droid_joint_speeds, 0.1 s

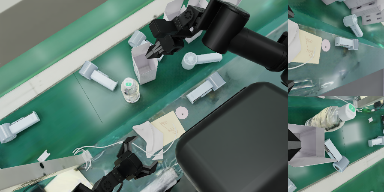R joints -11 -36 26 -119 7 49 65, 402 -101 183, 14 65 -74, 98 -22 0, 0. L joints 14 74 -49 -130 15 3 -18, 149 94 125, 7 -82 -57, -100 -9 0, 98. Camera 173 91 950, 16 -11 -98, -58 -82 0

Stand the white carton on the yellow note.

[0.30, -0.18, -0.30, -0.02, -0.19, -0.34, 0.02, 0.77, 0.00, 0.00, 0.00, 0.00, 0.00, 0.00, 0.00, 0.08]
